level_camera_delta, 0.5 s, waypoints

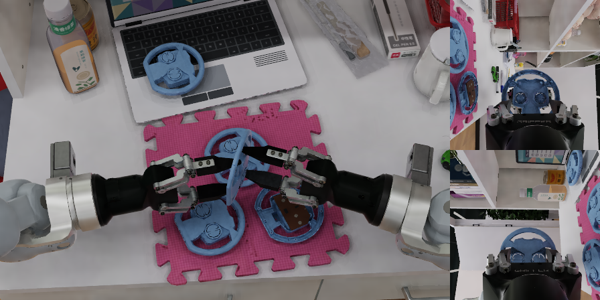R 30 836 449, -95 -1 31, 0 100 1, 63. L 12 836 429, 98 0 21, 0 -100 0, 70. Camera 1007, 0 87 49, 100 0 0

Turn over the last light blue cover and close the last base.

R503507498490506488489 L442500490499494500499
